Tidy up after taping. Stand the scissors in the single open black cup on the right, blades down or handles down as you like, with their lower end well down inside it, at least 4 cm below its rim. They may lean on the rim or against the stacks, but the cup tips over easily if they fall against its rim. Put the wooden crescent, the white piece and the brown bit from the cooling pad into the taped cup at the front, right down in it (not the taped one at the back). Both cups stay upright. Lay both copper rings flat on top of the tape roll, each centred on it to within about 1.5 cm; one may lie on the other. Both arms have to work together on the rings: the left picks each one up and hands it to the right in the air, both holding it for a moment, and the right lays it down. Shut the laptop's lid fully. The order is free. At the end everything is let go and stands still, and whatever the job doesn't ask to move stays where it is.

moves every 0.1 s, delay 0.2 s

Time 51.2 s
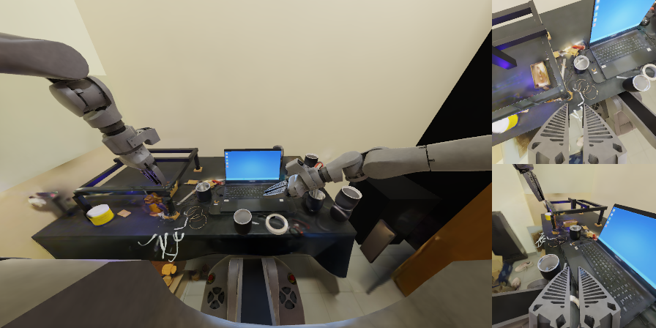C530 R521610376426561529536499593018e627523286 L411587368512597523593498462033e389474277 E500530

B499498480
B499498480
B498498481
B498498481
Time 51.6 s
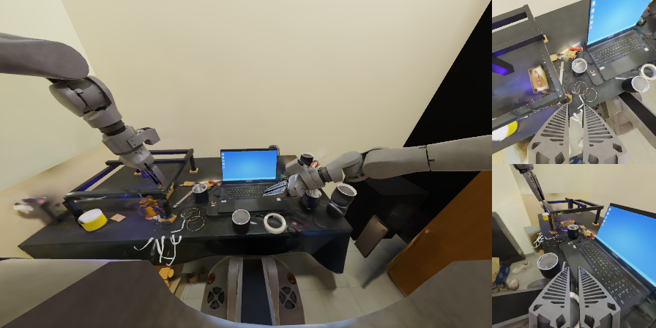C530 R522613373426561529536499593018e628527283 L412591365512597523593498462033e390478273 E500530

B498498481
B498498480
B498498480
B498498480
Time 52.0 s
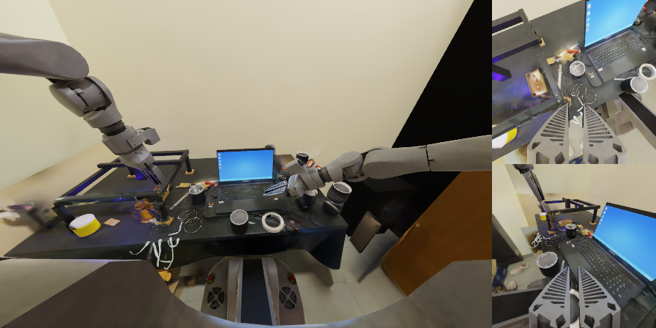C531 R523612373426561528535499594018e630525284 L413589363511597523593498463033e391477272 E500530

B498498480
B498498480
B498498480
B498498481
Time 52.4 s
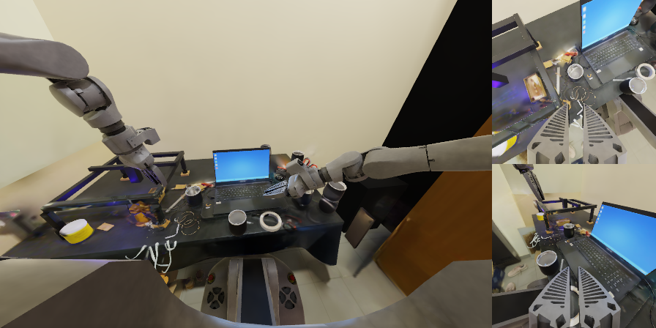C531 R526617370426561529536499593018e632530281 L416594361511597523593498463033e394481270 E500530

B498498481
B498498481
B497498480
B497498480
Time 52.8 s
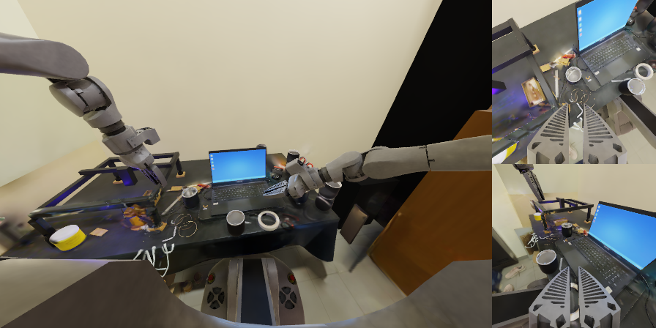C531 R524614373426561529536499593018e631527283 L414591364511597523593498463033e392478273 E500530

B497498480
B498498481
B498498481
B498499481
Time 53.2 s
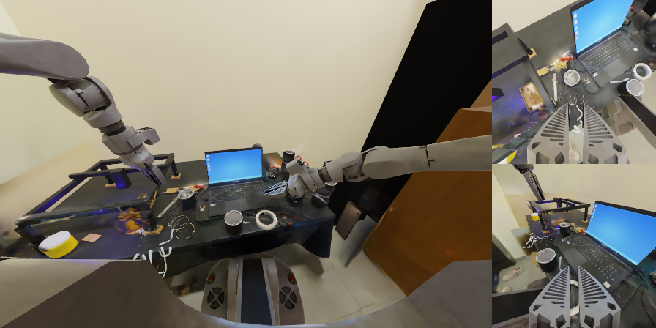C531 R524614373426561529536499593018e631527283 L414591364511597523593498463033e392478273 E500530

B498499480
B498499480
B498499486
B498499492
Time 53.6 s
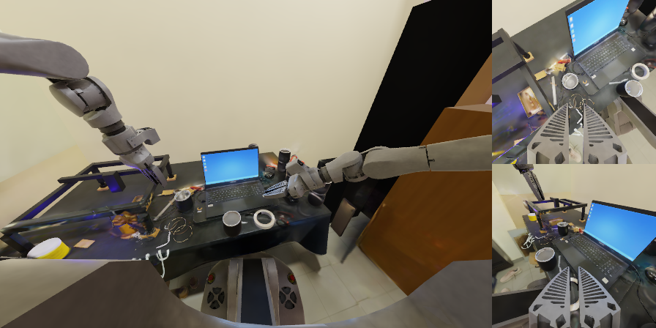C531 R523616375426561529536499593018e629529285 L413593367512597523593498463033e391480276 E500530

hold
hold
hold
hold
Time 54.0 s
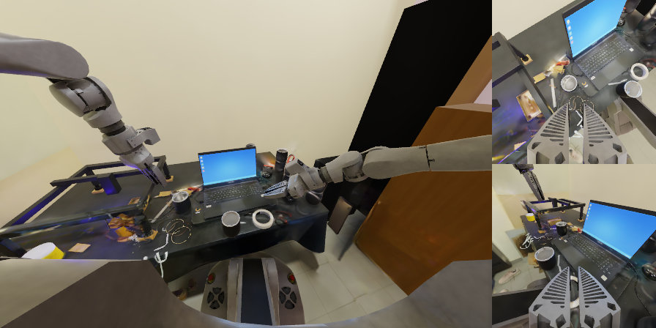C530 R523612375426561529536499593018e629525285 L413589366511597523593498463033e392476276 E500530

L507511506497496500500
L515523512494492501500
L510523511495493502500
L509524510495494502500
L515526513494492501500
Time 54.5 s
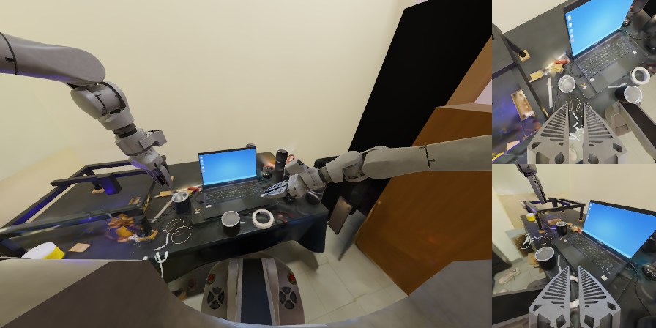C530 R523612375426561529536499593018e629525285 L417593369510597520595496470033e397474284 E500530

L517531514492491502500
L509521509495495502500
L509521509495495502500
L515524513494492501500
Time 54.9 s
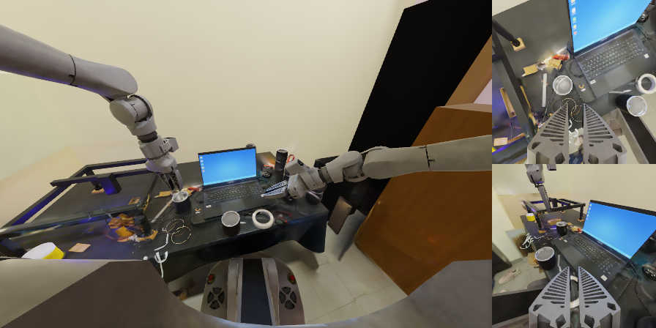C530 R523612375426561529536499593018e629525285 L423602373507599513598495480033e408474299 E500530

L517530515493491502500
L510521508495495502500
L509522507495495502500
L514527508494491501500
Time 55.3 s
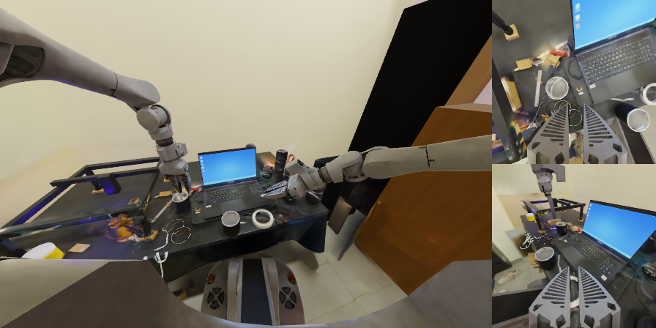C530 R523612375426561529536499593018e629525285 L428611378505600506600495491033e420480311 E500530

L515533509493490502500
L510535505494490502500
L506534502496490501500
L503529501498491501500e500526509
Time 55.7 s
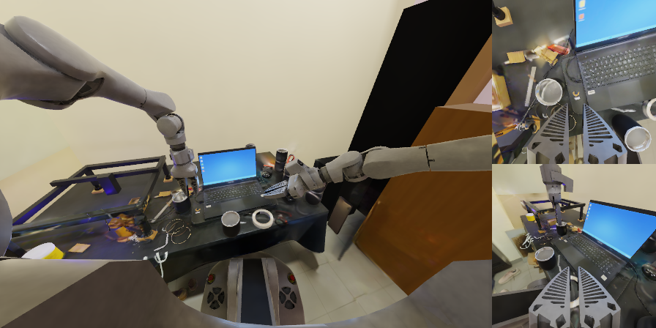C530 R523612375426561529536499593018e629525285 L434621383504600499600496505033e431490321 E500530

L502523502499493501500e495522505
L499520499499493500500
L499516499499494500500
L499512500500495500500
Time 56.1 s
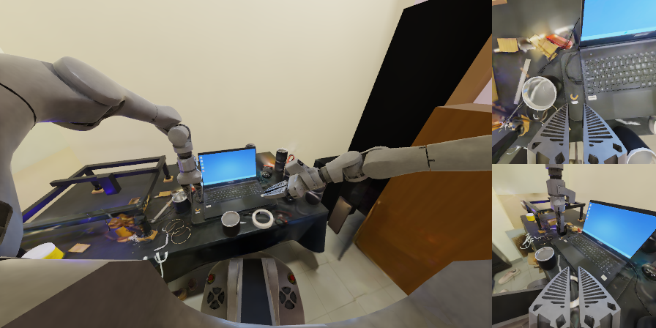C530 R523612375426561529536499593018e629525285 L436631384503600497599498516033e433499325 E500530

L499510500500496500500e486510499
L501509500500497499500e484511498
L493512497499496500500
L495510499500496501500
